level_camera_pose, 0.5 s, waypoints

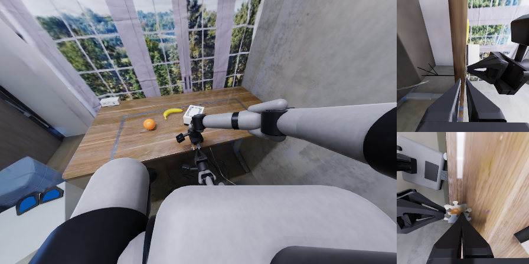R -10 557 434, 0 100 1, -34 -1 94, 0. L 7 575 388, -24 1 97, -1 -100 0, 11. Base. Camera 571, 1 72 69, 100 -1 0
R497639358500600501466499594000 L502644347476501597499400500011 B500500500

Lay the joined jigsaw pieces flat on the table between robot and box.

R496639365500600502466498594000 L499639343476501597498400501012
